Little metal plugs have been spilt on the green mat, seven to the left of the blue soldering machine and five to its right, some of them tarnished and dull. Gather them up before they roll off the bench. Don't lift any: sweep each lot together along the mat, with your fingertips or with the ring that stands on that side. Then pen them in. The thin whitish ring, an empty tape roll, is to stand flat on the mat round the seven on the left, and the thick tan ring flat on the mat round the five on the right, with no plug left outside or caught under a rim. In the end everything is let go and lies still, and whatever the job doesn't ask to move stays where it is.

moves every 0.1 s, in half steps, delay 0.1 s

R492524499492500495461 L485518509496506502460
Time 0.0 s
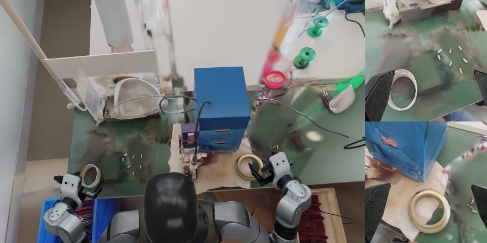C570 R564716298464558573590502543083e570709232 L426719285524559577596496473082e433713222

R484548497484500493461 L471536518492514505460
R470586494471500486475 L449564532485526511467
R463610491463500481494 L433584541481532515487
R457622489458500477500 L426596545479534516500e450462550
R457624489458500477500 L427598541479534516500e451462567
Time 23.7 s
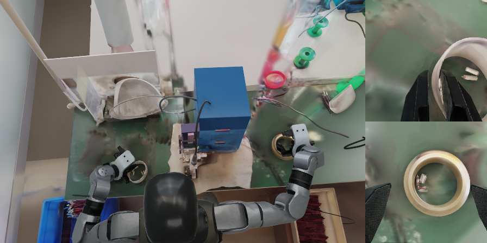C570 R598742318494587549599498514081e578698260 L456756302550576540561501421011e428716239

hold
hold
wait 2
L500502502500498502516
L498502502500498502516
L500502500500498502513
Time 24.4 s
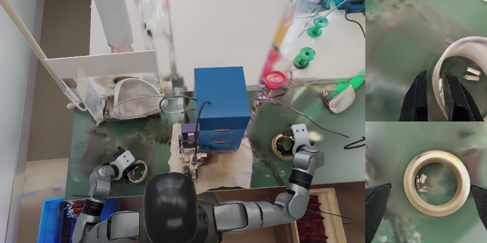C570 R598742318494587549599498514081e578698260 L455757302549577541563502422025e428716239

L504498500
L504498500
hold
hold
L502474500
L502448500
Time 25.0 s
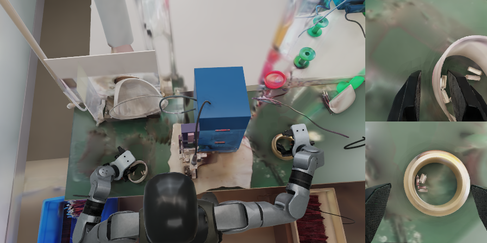C570 R598742318494587549599498514081e578698260 L456755303548577541562503422025e427715240

L501414490500500500540
L501394480500500498540
L503410466500500498540
L505434458500500496523
L502468468498500498511
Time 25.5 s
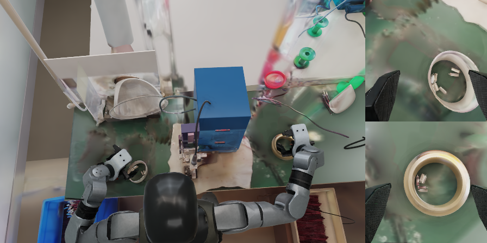C570 R598742318494587549599498514081e578698260 L456738298549577542562503422079e424711240

L499484486
L498496498
hold
hold
hold
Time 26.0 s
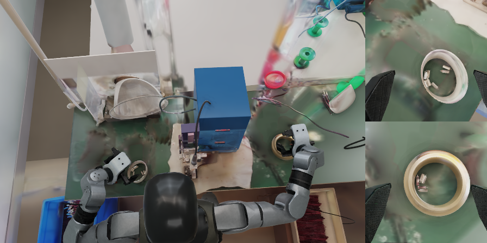C570 R598742318494587549599498514081e578698260 L456736296549577542562503422081e424711238

hold
hold
hold
hold
hold
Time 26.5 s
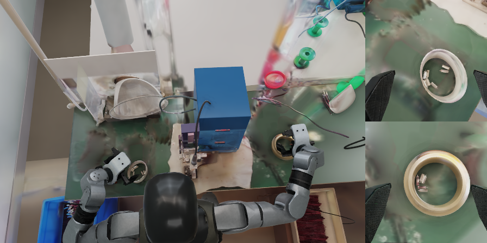C570 R598742318494587549599498514081e578698260 L456736296549577541562503422081e424710238

hold
hold
hold
hold
hold
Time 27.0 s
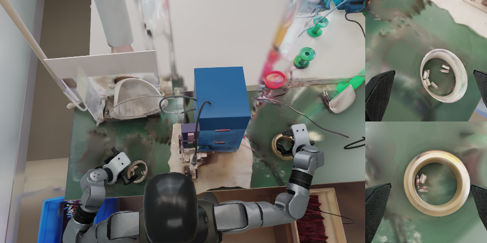C570 R598742318494587549599498514081e578698260 L456736296549577541562503422081e424710238

hold
hold
hold
hold
hold
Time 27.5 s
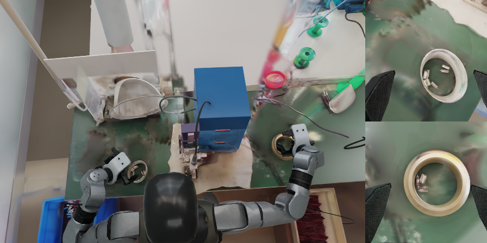C570 R598742318494587549599498514081e578698260 L456736296549577541562503422081e424710238

done
